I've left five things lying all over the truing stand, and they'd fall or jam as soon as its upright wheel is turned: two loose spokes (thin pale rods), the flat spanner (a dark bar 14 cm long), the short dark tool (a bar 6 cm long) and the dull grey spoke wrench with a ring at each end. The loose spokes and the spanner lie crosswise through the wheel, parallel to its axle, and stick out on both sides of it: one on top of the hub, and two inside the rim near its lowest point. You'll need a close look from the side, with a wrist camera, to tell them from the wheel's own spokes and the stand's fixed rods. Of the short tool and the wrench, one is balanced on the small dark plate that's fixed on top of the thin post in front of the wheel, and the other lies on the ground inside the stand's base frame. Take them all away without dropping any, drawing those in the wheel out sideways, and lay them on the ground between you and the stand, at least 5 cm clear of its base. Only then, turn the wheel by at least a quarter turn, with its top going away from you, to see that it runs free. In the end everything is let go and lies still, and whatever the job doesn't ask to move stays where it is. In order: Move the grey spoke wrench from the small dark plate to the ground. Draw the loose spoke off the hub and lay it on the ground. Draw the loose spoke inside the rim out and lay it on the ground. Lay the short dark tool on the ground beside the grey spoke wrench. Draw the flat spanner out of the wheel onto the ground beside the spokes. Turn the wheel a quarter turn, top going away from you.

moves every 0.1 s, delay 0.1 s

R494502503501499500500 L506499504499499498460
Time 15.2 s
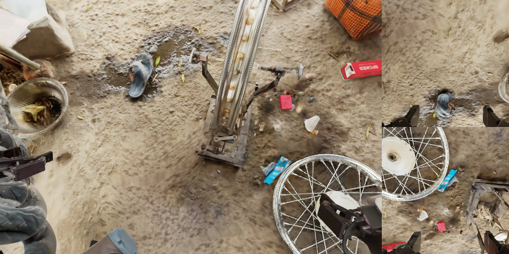C573 R574609240508587548401500517087 L394610267508587549401500515088

R489505507 L512498508498498496460
R473511516503496500500 L528496518494495491460
R460516524505494500500 L541493526492493486490
R443523535507492500500 L558491537488489480460
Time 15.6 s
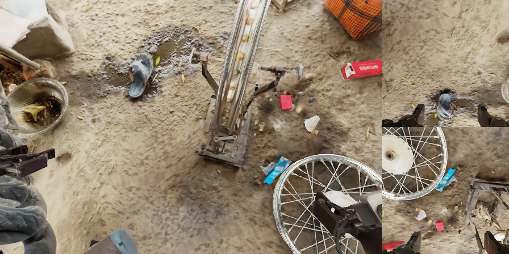C573 R572610242508587549401500515087 L397610269510588547401504513068

R431528542508490500500 L572489545485487475467
R421531547509489500500 L581488551483485472481
R416534550510488500500 L588487555482484471481
R413535551510488500500 L591487557482484470490
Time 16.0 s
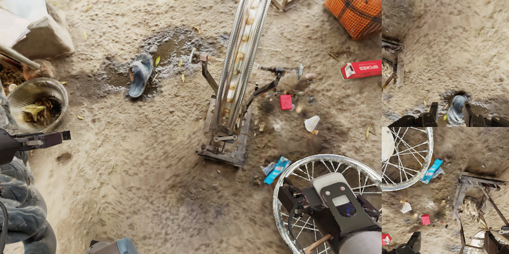C573 R557616251504584555400500508087 L413607279523589539403524502035

R411536552510488500500 L593487558482484470500
R415534550510489500500 L593486558482484469500
R418533548509489500500 L593486558481484469500
R431528540508491500500 L593486558481484469500
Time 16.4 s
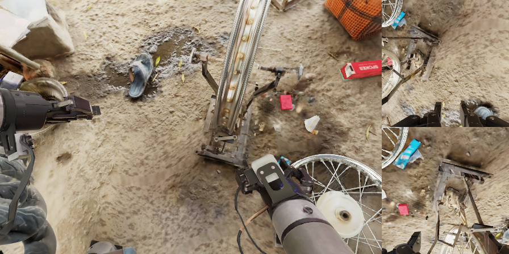C573 R536624264498579562400499498087 L434604293540586531413546484029

R443523532507492500500 L593485558481484469500
R461516522505495500500 L593485558481484469500
R475511514503496500500 L593485558481484469500
R486506508 L593485559481484469500
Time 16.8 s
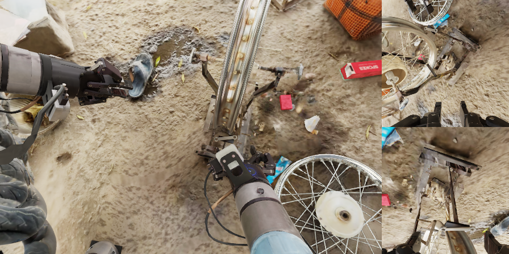C573 R522630272494575566400500491087 L456601307558578525431563465029

R493504504 L592485559481484468500
R496502502 L591485558482484469500
R498501501 L590485557482484469500
L580487550484486473500
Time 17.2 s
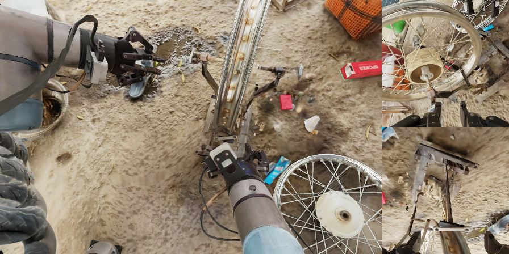C573 R519631273493574567401500489087 L478597322573564523455571447029

L570488543486488476500
L552491531489491482500
L537494522493494487500
L523496513495497492500
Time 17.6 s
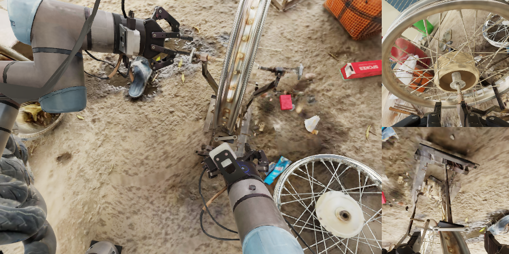C573 R519631273493574567401500489087 L495594333582551525476571434029

L513498508498498496500
L507499504
L503500502
hold
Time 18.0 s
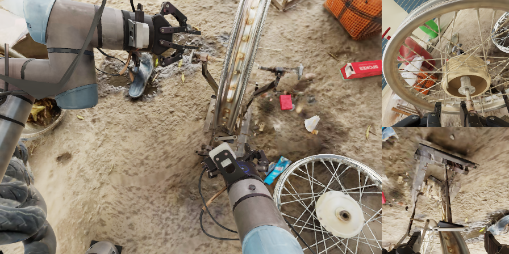C573 R519631274493574567401500489087 L499594335584547525481571432029

hold
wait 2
R500502502 L503501501
R499504504 L506502501
R499510509 L514504500
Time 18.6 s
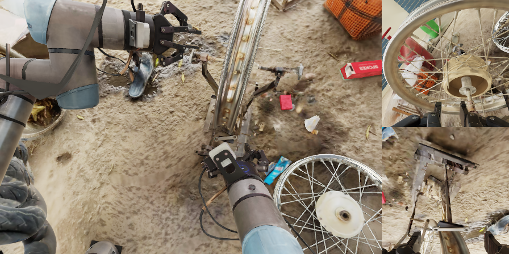C573 R519631274493574567401500489087 L500594335584547526481571432029

R499514514 L521504500499499500500
R499519518 L529505500
R499523522500499499500 L535506500499498499500
R499523521 L538508501
